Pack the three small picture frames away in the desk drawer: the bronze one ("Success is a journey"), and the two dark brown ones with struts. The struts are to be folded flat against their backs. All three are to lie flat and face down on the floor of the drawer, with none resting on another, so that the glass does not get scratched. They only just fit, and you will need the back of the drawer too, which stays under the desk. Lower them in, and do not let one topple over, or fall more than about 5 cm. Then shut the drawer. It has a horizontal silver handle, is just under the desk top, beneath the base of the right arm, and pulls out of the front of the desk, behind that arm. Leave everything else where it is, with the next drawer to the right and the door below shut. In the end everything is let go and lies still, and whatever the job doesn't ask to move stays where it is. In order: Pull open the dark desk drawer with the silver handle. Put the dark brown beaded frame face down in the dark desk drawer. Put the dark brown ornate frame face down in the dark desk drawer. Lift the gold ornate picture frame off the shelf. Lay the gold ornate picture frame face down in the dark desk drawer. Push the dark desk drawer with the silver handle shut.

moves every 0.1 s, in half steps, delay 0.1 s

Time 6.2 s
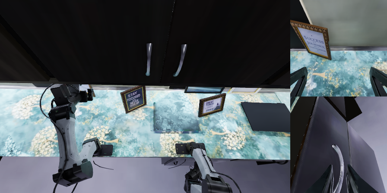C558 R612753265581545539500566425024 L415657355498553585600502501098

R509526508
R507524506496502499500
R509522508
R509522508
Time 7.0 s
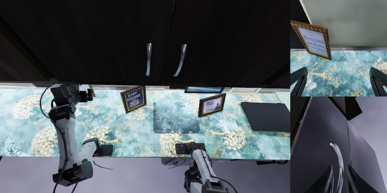C558 R614757268581545538500565424024 L415657355498553585600502501098

R502506500
R502506500
R502504500
R502504500
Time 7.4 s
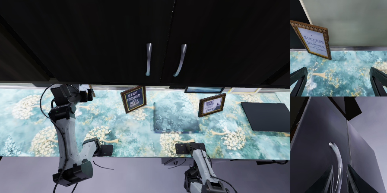C558 R614758268581545538500565424024 L415657355498553585600502501098

hold
R502500502502502500482
R502500502502500500482
R500498502500500500492
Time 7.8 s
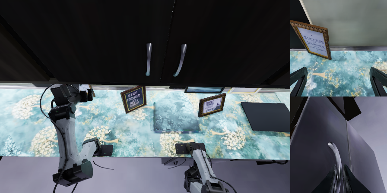C558 R614758268581545537499565424011 L415657355498553585600502501098

R500500500
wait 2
R500500480
R501500457
R501498429496500499491
